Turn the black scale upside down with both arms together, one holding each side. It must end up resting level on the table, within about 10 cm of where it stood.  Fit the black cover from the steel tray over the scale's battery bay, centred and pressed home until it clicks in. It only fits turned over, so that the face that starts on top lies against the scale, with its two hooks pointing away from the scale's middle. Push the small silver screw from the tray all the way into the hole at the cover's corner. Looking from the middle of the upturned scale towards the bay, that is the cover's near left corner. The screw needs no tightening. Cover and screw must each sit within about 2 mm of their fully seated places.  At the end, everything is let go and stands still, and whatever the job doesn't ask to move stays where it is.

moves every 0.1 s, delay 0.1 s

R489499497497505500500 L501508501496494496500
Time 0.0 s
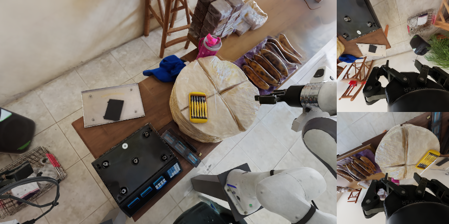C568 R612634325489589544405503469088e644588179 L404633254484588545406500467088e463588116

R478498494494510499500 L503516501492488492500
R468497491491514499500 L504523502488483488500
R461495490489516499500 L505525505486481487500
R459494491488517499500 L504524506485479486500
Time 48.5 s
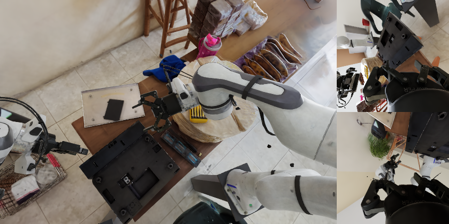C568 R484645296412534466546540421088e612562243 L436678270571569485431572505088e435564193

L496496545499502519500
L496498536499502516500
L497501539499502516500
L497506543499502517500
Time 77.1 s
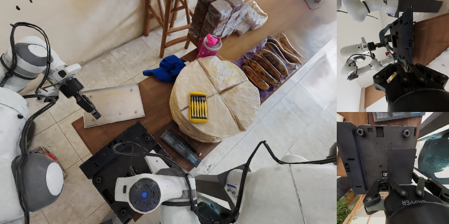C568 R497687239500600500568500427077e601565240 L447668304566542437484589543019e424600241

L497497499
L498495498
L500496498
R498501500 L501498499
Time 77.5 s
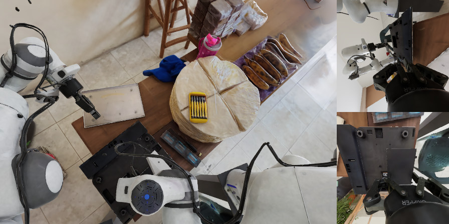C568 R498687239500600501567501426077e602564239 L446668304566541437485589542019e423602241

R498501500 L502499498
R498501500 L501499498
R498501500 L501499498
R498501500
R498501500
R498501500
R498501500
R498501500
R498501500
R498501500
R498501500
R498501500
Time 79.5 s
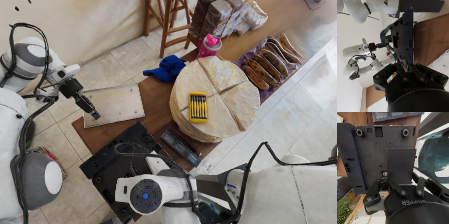C568 R497687239500600500567500426077e602565240 L447667303566541437485590542019e423601241

hold
hold
R497510498 L500503505506505501500
R493520495 L501505509512510501500
R490528493 L503507513518516501500
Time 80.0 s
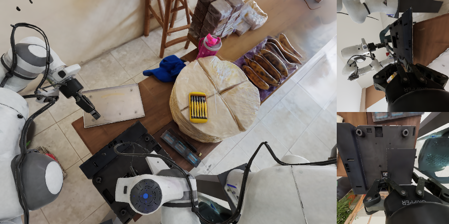C568 R497688239500600500567500426077e601565240 L447668303565543437485589544019e424601241

R488532492 L504506516520519500500
R490530493 L505506517521520500500
R491526495 L505507517521520499500
R493522498 L504509517520521499500
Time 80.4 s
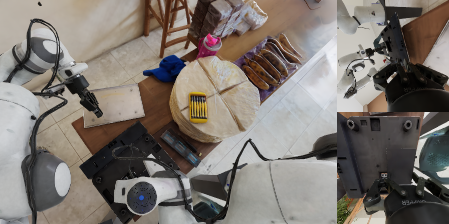C568 R495696236500600500567499426077e595567244 L448671307552556436492578562019e428600242

R495519500 L503510516520521498500
R497517501 L504511514518520498500
R498515502 L504510512516518498500
R498513502 L504509507513515498500
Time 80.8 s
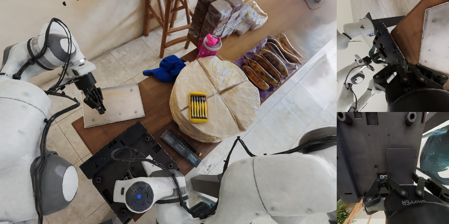C568 R494702236501600499567499426077e591569246 L449675312539569439505564576019e432598241

R498509502 L503508504511513498500
R498505502 L503507502509512498500
R498502501 L503507501508511498500
R498501502 L503506501508511498500
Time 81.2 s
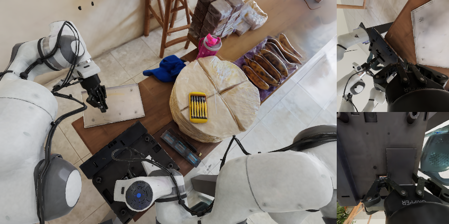C568 R494704236501600499567499426077e589570247 L449678315531576443515555582019e435596240

R499500501 L503506501507510498500
L503503499504507498500
L502501497502504498500
L501500497501503498500
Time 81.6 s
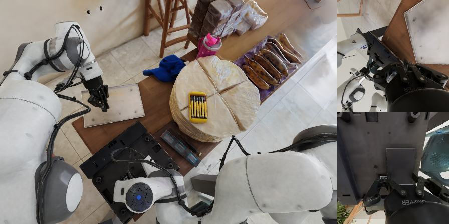C568 R493705236500600500568500426077e589570247 L450680316527579446521550584019e436594239

L500500497501502498500
L500499497
L501499497
L501499497
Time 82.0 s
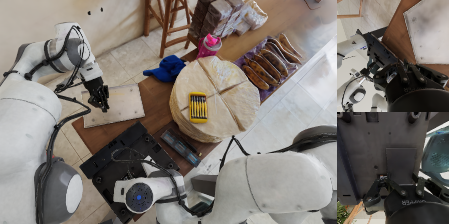C568 R493705236500600500568500426077e589570247 L450680316527580446522549584019e436594239

hold
hold
hold
hold
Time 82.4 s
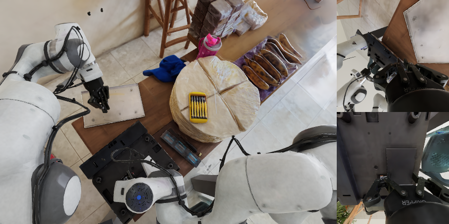C568 R493705236500600500568500426077e589570247 L450680315527580446524549584019e436593238

hold
hold
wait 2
R501501500 L502506505505506500500
R501502499 L503513509510513500500
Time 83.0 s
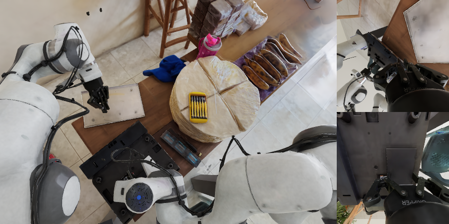C568 R493705236500600500568500426077e589570247 L450680315527580446524548584019e436593238

R501504499 L506518510514518501500
R501506499 L508520509516520501500
R501508499 L510521506516521501500
R501510499 L509521505516521501500
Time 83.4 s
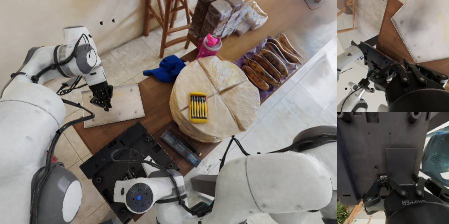C568 R493705236500600501568501426077e589571247 L451686320519587455539536585019e437591237

R501511499 L507522504515521501500
R500512499 L506523503515521501500
R500512499 L505525503515521501500
R500512499 L506527503515521501500
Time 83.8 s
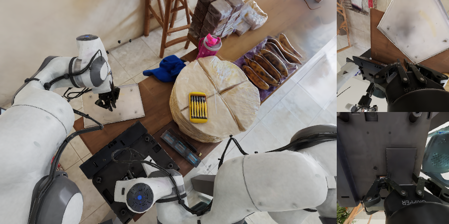C568 R494707236500600501568501426077e588571248 L454694323510594467558521579019e440587233

R500509499 L506528502515521501500
R501508500 L506529502514522501500
R501506501 L506529502514521501500
R501505500 L505529502513521501500
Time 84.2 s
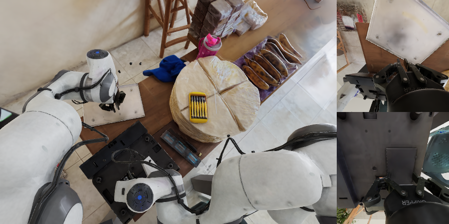C568 R493708236499600501568501426077e587572248 L457703325504598482575509566019e441584231

R501505500500499500514 L504527501512518501500
R501505500500499500511 L503525501511516501500
R501496500499499500511 L502519501508513501500
R501487500499500500505 L501515501506510501500
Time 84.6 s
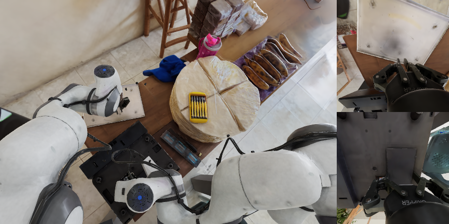C568 R493708236499600501568501427086e587572248 L459713326501600495587502550019e442583230

R501476501 L499508501504506501500
R503467502 L498503502502502501500
R507466505 L497500502
R513469507 L496499502
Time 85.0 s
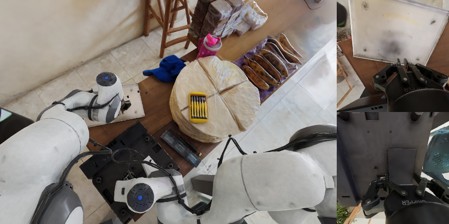C568 R493706237498600502567502426088e588571247 L460716326501600499590500543019e442583230

R516477507499499498460 L496498502
R518485506498498498460 L496498502
R516491502498498498460 L496499502
R514493499497498498460 L497499502
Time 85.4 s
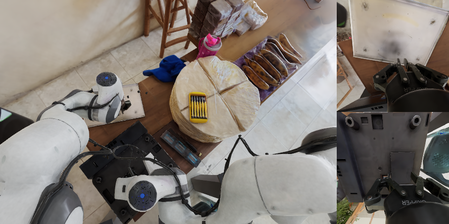C568 R494701240498600503567503426065e592569246 L460716326501600500591500542019e442583230

R511495497497499498460 L497500502
R509497497497499499465 L498500501
R508499497497499499480
R507501497497499499494
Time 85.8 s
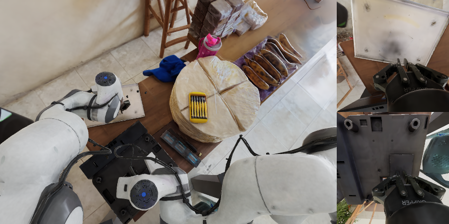C568 R495702240499600503567503426015e592569246 L458716326500600500590500543019e442583230

R505503497497499499500 L502499501
R503505497497499500500
R502507497497499500500
R501508498
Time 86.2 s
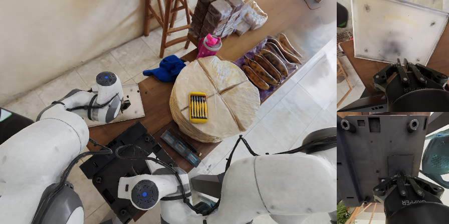C568 R497704240500600502567502426012e592569246 L459715326500600500590500543019e442583230

R501509498
R501510499
R501508500
R501508500
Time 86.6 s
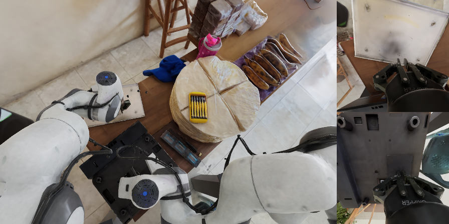C568 R497705239500600502567501426012e591569246 L459715326500600499590501544019e442583230

R501508500
R501508500
R501507500
R501507500
R501507500
R501507500
R501507500
R501507500
R501507500
R501507500
R501507500
R501507500
R501507500
R501503500 L500508499
R501499500 L500515498
R501489500 L500520497
R501479500 L500524497
R501465502 L500522499
